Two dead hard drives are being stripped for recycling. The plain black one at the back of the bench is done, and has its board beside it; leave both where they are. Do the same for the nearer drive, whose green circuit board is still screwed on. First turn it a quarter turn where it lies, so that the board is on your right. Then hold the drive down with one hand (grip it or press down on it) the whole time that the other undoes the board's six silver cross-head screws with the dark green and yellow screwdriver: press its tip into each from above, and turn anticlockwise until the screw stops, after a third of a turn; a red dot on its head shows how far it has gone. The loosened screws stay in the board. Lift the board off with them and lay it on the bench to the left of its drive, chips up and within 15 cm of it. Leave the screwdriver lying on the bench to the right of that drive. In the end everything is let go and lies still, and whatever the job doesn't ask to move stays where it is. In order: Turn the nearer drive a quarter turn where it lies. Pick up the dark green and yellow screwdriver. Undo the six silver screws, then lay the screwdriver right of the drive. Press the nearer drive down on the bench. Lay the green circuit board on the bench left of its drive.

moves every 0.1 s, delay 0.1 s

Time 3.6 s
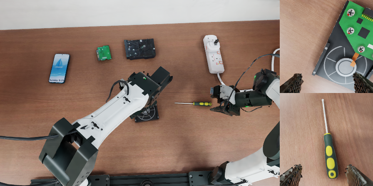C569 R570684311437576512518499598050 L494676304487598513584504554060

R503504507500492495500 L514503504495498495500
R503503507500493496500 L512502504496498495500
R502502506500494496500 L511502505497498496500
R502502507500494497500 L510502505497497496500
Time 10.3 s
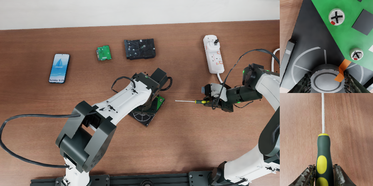C569 R563685312438579506511501599019 L499692303498600496598501482039

R493490496496511496490 L497487508503533498490
R493490496496512496490 L498487510503533498490
R492489497497512496490 L498487511503533498490
R493489497496512496490 L499487512503532497490
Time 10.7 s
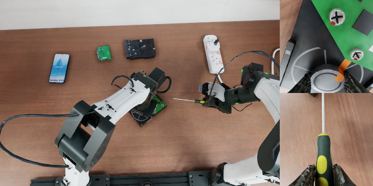C569 R560681310443582510521503598019 L498692304497600496589501454038

R493489497496512496490 L499487513503532497490
R493490497496512495490 L500487514503532497490
R493491496496512495490 L502487515503532497490
R494491497496512495490 L503489516503532497490
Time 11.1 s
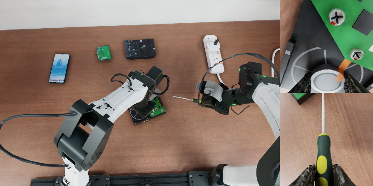C569 R558677309448584513532504595019 L496692305497600496572499431038

R494491497496512496490 L505490518504532497490
R494491497497512495490 L506494516504524497490
R494490497497512495490 L506496514503515497490
R495490497497512495490 L506496512503509497514
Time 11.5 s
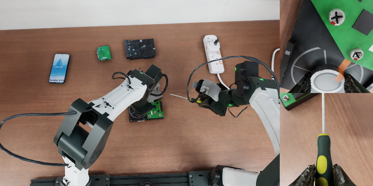C569 R555674308454587516541505591019 L495692306496600496552499415038

R495491497497513495490 L506496511502505497514
R495491496496513495490 L506483510502504497511
R495491496496513495490 L505471510502502497500
R495491496496513495490 L506469511501495493500
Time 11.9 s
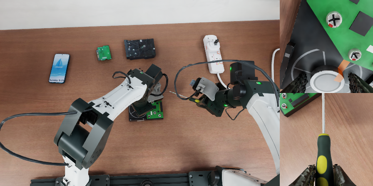C569 R553670307460590519551504586019 L495691307496600496548498412051

R496489497497513495490 L507471512499487489500
R496487498497513495490 L507473511497481486500
R496486500498513495490 L508473511497477484500
R496484503499513494490 L510472510496476484500
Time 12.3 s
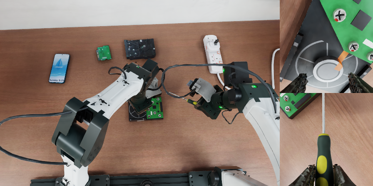C569 R550669304466592518560506580019 L495688307502599490557490418051

R496481504501513494490 L510470508496475484500
R496480505501513494490 L510468508496475483500
R496481505501513494490 L510467509497475483500
R494483505501513495490 L510466508497474483500
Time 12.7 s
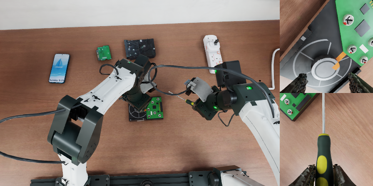C569 R548665302474595518568505573019 L495686308516597483573477436051

R493484505501513495490 L509467506496475483500
R492484505502511496490 L508469505495475483500
R491485506502509496490 L507470504494475483500
R489487506502506497490 L506470504494475484500
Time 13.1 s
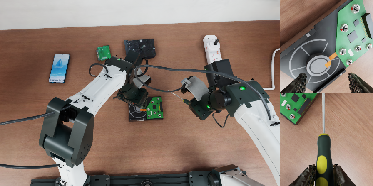C569 R544663301480596518575503566019 L496682308533593483583463457051

R486488507503505498490 L506470504494475484500
R484491506502504499490 L507469504494475484500
R483493506502503499490 L506469503494475484500
R482494507502503499490 L506469503493475484500
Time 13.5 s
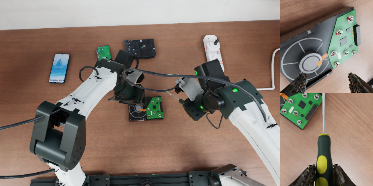C569 R539661300480596519576503565019 L496679309548587486585450482051

R482496508502502498490 L505469503493475484500
R481496509502502498490 L504469503492475484496
R481496510502503499490 L504469502492475484500
R480495511503503499490 L504469503492475484500
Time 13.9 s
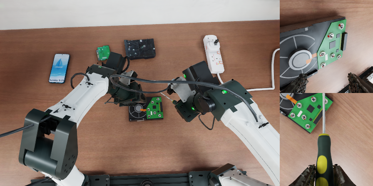C569 R533661299481596518576502565019 L497676309561579493579439507049

R479495510503503499490 L503469502491475484500
R479495510503502499490 L502470502490475485500
R479495510503502499490 L502470502490475485500
R479496510503502500490 L502471502490476485500
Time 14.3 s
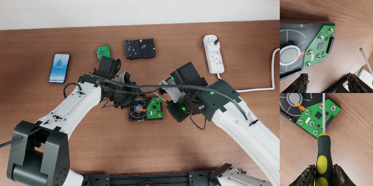C569 R527661299482597519576502564019 L497672310571570504566431530048

R478496510503502500490 L501471501490476484500
R480496510502502499490 L500473501490477485500
R482495510503502499490 L499475500490479487500
R485496510503502499490 L499477501491482489500
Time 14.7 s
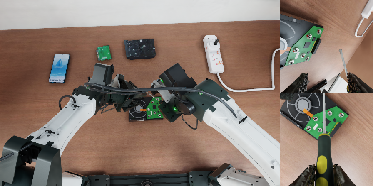C569 R521661299482597519576502564019 L498668310577561517548427549048

R489496509503502499490 L499479502494488492500
R490496510503502500490 L499480502495489493500
R489496510503502500490 L499480503497490493500
R487496510503501500490 L499480503498489492500
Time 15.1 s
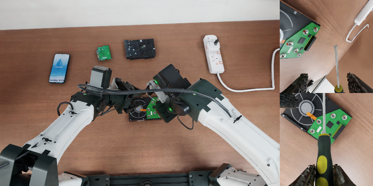C569 R518661299482597519577502563019 L498667310579558522536429560048

R486496510503501499490 L499480504498488492500
R488496510503501499490 L499481503498490494500
R492496510503501499490 L499483503499493496500
R495496510503501499490 L499484504502495498500
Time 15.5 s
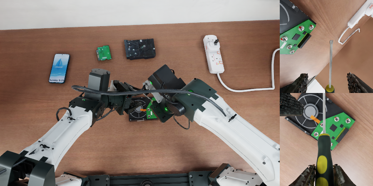C569 R515661299482597519577502563019 L498665310580554527525430567048

R496496510 L499485504503497498500
R496496510 L499485504504497499500
R496497510 L499485504504498499500
R497498507 L499487503504499499500
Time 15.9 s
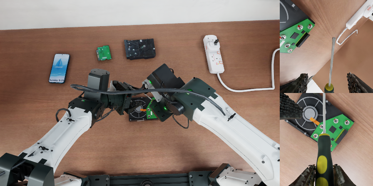C569 R515660300483596520578501563019 L498664310580553528523430568048

R498499504 L500493503
R498499503 L500496503
R499499502 L500497502
L500497502
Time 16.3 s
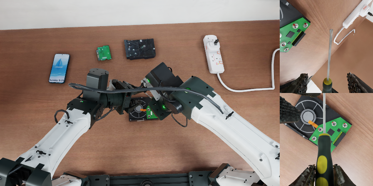C569 R514660301483596521578499563019 L498662310580552530522428566048

L500497502
L500497502
L500497502
L500497502
L500497502
L500497502
L500497502
L500498501
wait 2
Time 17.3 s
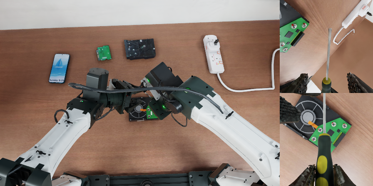C569 R514660301483596522578499563019 L498661311580552530522428566048

hold
L507503503501499502500
L512506506503499503500
L512508506502499503500
L514513503499500503500
L514518502497500503500
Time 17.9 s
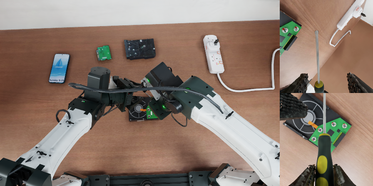C569 R514660301483596522578499563019 L499660313579550535521424562048

L514519502496500502500
L511517500496500502500
L510516500496500502500
L511515500496501502500
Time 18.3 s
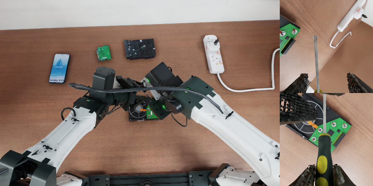C569 R514660301483596522578499563019 L502662315578551535521425562048

L513516500496501502500
L512517500497501501500
L510515499497501501500
L507515497496501502500
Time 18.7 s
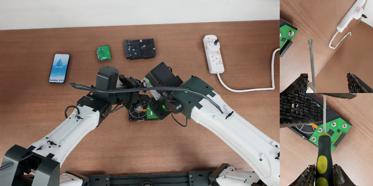C569 R514660301483596522578499563019 L504663316579551536521424562048

L506515495496501502500
L505514495496501502500
L505514495496501502500
L505514495496501502500
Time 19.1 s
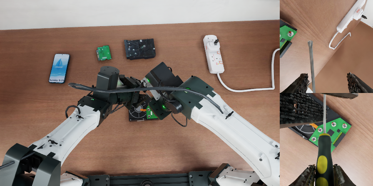C569 R514660301483596522578499563019 L504663316578551536521424562048

L504511496497501502500
L502508497
L501504498
L500503499
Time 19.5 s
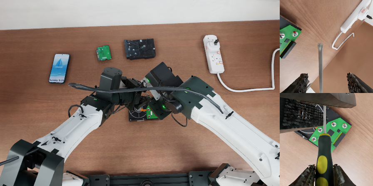C569 R514660301483596522578499563019 L506666316578553534522426564048

L500502499
L500502499
hold
L500501499499500500460
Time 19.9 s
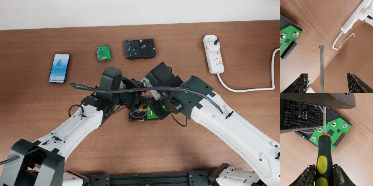C569 R514660301483596522578499563019 L506666315578553534523426564048

L500501499499500500460
L500500500500500500475
L500499500500500499494
hold
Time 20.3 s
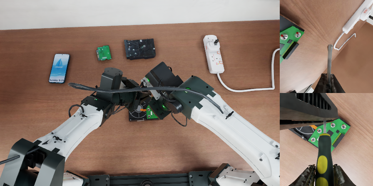C569 R514659302484596522578499563019 L506667315577554533524427564003

hold
hold
hold
hold
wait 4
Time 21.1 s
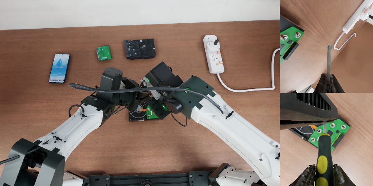C569 R514659302484596523578498563019 L506667315578554533524426563003

hold
hold
hold
hold
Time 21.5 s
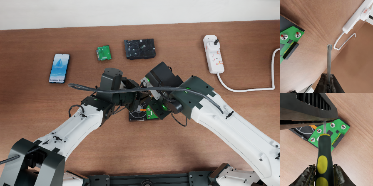C569 R514659302484596523577498563019 L506667315578554533524427564003

R500501499499501501517
R500501499499501501517
R500501498499500501514
L500500500504503502498
L499500500506503503498
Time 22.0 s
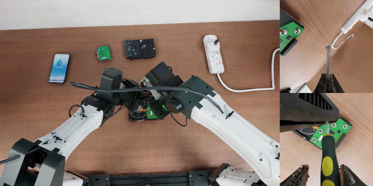C569 R514659301483596522578500562034 L506666315578553533519429568002

L499500501506503503498
R501501500507499504500 L499500501505503503498
R500500501513499509500 L499500501504502503498
R503496499517499512500 L499500501503501502498
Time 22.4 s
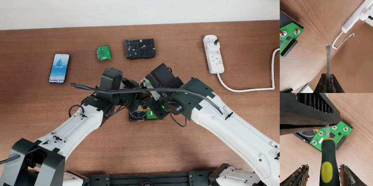C569 R513661302480595525578500562034 L506666315578553533521428566002

R503491499519499514500
R504492499519499513500
R504496498518499513500
R504497498518500512500
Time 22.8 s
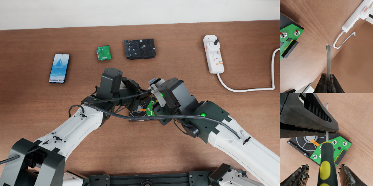C569 R513660303464582544578501562034 L506666315578553532523427564003

R504498498518500512500
R504497498518500512500
R503498498518500512500
R503498498518500512500
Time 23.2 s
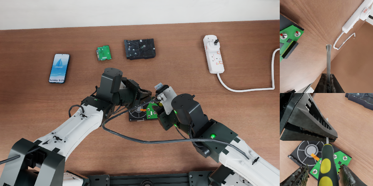C569 R512660303450563560578502563034 L506667315578553533523427564003

R503499498518500512500
R503500498511500506500
R504502498505500501500
R502498500503500500500
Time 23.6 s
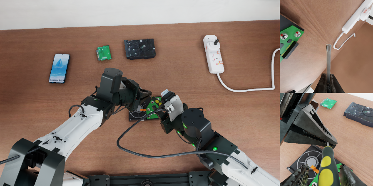C569 R512660303443546568577502563034 L506667315578553533523427564003

R501495500503500500500
R501495501
R501495501503501500500
R501496501
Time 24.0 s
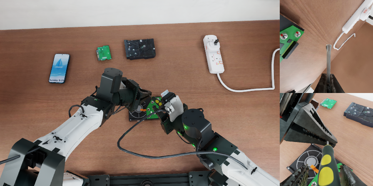C569 R513660303443545568577501564034 L506667315578553533523427564003

R501497501
hold
hold
R501500500500501499465
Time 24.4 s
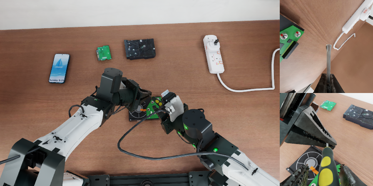C569 R513659303443544569577501564034 L506667315578553533523427564003

R501500500500500500465
R499500499500499500481
R498500498500499500481
R499500499500499500481
hold
R499500499
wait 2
L501499500500500500524
L501499500500500500524
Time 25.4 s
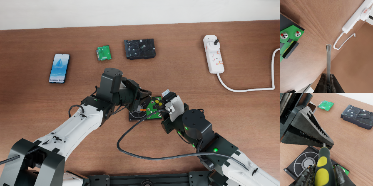C569 R513659303444544570578499562019 L506667315578553533523427564006

L500500500500500500516
hold
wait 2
L487495494
L475488489
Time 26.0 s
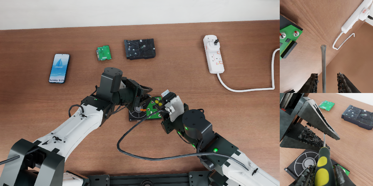C569 R513659303444544570578499563019 L506666315578553533522427565025

L474486487
L473492486508507502500
L474503482511513505500
R513497496498501500490 L474512481515517507493
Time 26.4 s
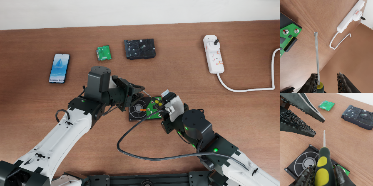C569 R513659303444544570578499563019 L497659313577553536523425562025

R525495492497502500490 L477514482518520507493
R520490494493507501490 L480516482520521508492
R509489497489510501490 L480517482520521508495
R498489502485514501490 L480515481521521508494
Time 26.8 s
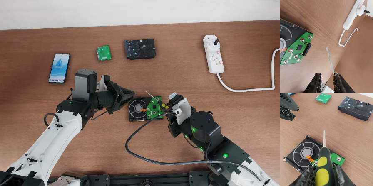C569 R520661299447552568580502561019 L488662311577554534537419546016

R492479509487518503490 L480514482521521507495
R491479511487521503490 L481514482522521507495
R493482512486522502490 L481514483522522507500
R493483512486523502490 L482514482522522507500
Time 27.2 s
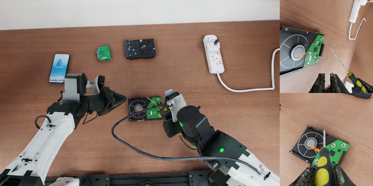C569 R517660297457567561586510549019 L481664308577555532550416523008

R492482512487523502490 L482514483523522507500
R490483511487523502490 L488515486523521506493
R490484511487523502490 L493518489522521506493
R489484510487522502490 L505523490520521506500
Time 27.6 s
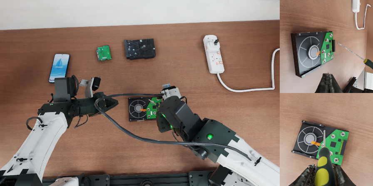C569 R516659297471580553594514530019 L474666305577555531559420495000

R488485510487522502490 L514528492518520506500
R487486509487522502490 L522530494517519506500
R486487509487521502490 L527532493515519506500
R486489507487520502490 L528535492513518508500
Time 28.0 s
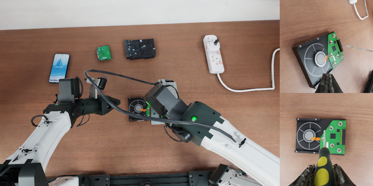C569 R514657298484590541599514507019 L477670307579553531562429465000

R484489506486520502490 L526536493513517509500
R483491505485520502490 L524537493512516509500
R483492506485519502490 L522537492512515509500
R486494506490514503490 L514532489506511507500
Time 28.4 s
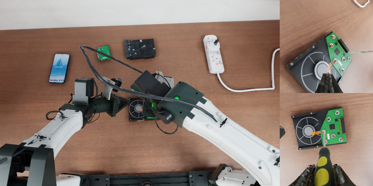C569 R511655297493596526599510487019 L486676309579554528559444442000

R487494505490514503490 L511531488501507505500
R490494505488515501490 L510530489498504503500
R490495507491513501490 L509529488496503502500
R489500507490514501490 L505525486494502502500
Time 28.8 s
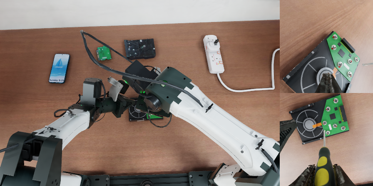C569 R507653297496599514596507474019 L490680310579554528557451434000

R490502505487515501490 L502520487494501501500
R492505506491512501490 L501518487494501501500
R493509506495508501490 L501518486494501501500
R496508504498505501490 L501518486494502501500
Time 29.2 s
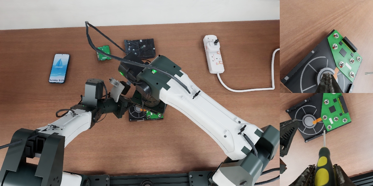C569 R505654297498600503593504462019 L491682310579555528557452434000

R498509504499503500490 L501517486494502501500
R498512504 L501513490495501500500
R500512503 L501508493497501500500
R501509503 L501504496
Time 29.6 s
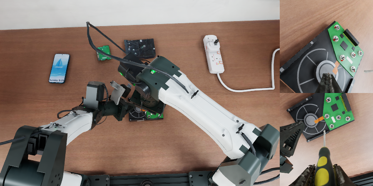C569 R504656297496600503592505461019 L491685307578557525557449436000

R501507503
R501507503
R501507503
R501506503
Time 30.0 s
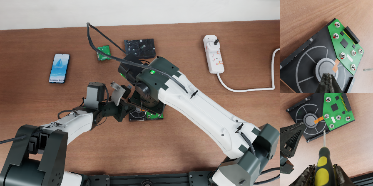C569 R504656297496600503592505460019 L491686307578557524557449436000

R501505502
R501502502
hold
hold
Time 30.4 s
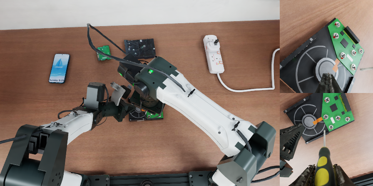C569 R504658297497600502591503459019 L491686307578557524557449436000

hold
R503502500 L506501501502501499500
R506503500501501499490 L512503502504501498500
R508504499 L509512497499500500500
R508500499 L503519493494499501500
R507497499 L498518495493498502500
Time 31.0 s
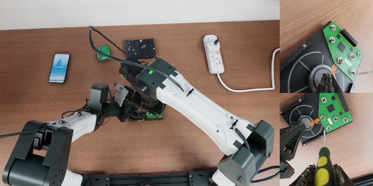C569 R505661297499600500591501458019 L494688307580555524555450433000

R506494500503500501490 L495514498495497503500
R505493500504500502490 L493517497494496505500
R504490500504500502490 L492517497494496506500
R503489500504499502490 L491519496494496507500
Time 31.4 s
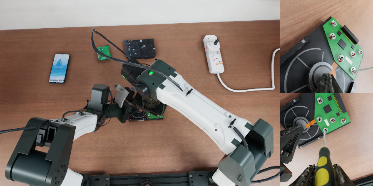C569 R507663297500600499591500458019 L494689306581555523554449433000

R502488501504499502490 L489522496494495508500
R503488500504499502490 L488524495493494509500
R503488500504499502490 L487526494492494509500
R503489501504499502490 L486527494492494510500
R502488501504499502490 L486527494492494510500
